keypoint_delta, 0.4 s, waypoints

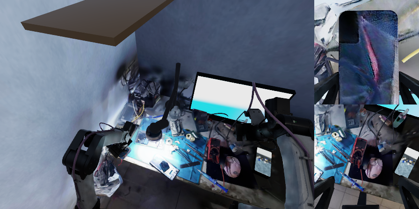R 379 562 359, 1 88 47, 100 1 -3, 90. L -238 858 453, -33 91 24, 59 0 80, 80. Camera 879, -1 72 69, 100 1 0

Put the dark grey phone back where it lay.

R500500500 L496494505478496488505495518
